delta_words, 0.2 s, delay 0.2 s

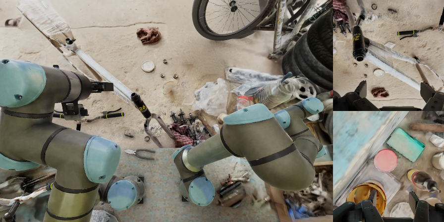R 647 894 272, 0 100 0, -65 0 76, 58. L -235 483 284, 1 87 49, -100 3 -3, 88. Camera 1135, 3 93 38, 100 -3 0

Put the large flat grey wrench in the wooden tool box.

R left 20 up 15 near 9 tipaway 0 open 1 L up 25
